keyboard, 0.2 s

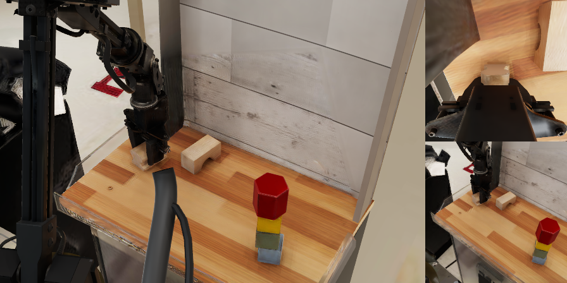R -101 563 636, 0 100 -1, 70 0 -71, 30. Camera 585, 0 65 76, 100 0 0

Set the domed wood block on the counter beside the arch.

> r3 z18
